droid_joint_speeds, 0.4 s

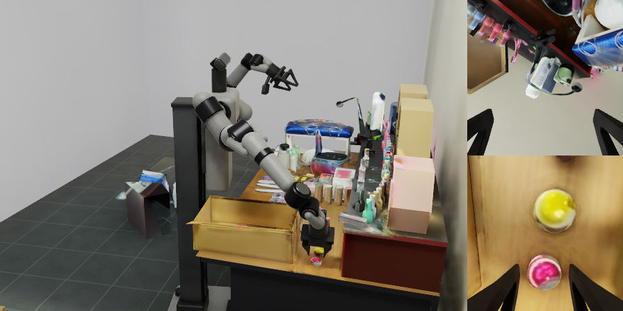R joints 48 132 19 -72 51 -36 -62, 415 -529 35, 3 27 -96, 99 -11 0, 45. L joints 43 70 127 -142 28 -36 -89, 322 253 409, 79 2 -61, -33 85 -41, 89. Torso joints 640. Base. Camera 303 -1975 890, -10 93 -34, 99 11 0

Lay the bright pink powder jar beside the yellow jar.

[-0.78, -0.03, -0.60, -0.77, -0.22, 0.29, 0.23, 0.50, 0.00, 0.00, 0.00, 0.00, 0.00, 0.00, 0.00, 0.01, 0.000, 0.000, 0.000, 0.000]
